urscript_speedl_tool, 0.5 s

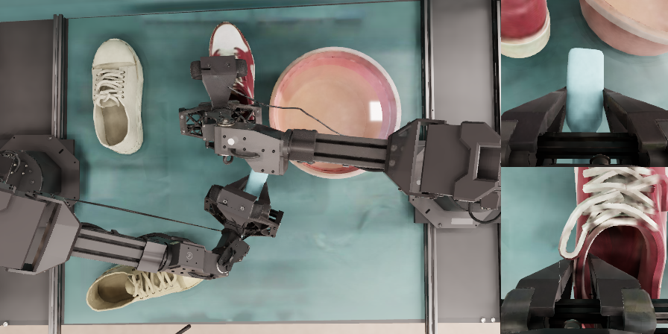R -62 769 143, -13 91 39, 99 10 9, 11. L 15 777 -7, 36 61 71, 93 -15 -34, 30. Camera 854, 0 100 3, 100 0 0

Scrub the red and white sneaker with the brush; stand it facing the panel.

speedl(in_tool([-0.013, 0.005, 0.022, -0.04, -0.01, 0.05]), a=5) # right
rq_move(255) # right
speedl(in_tool([-0.021, 0.009, 0.015, 0.03, 0.06, -0.01]), a=5) # left
rq_move(255) # left
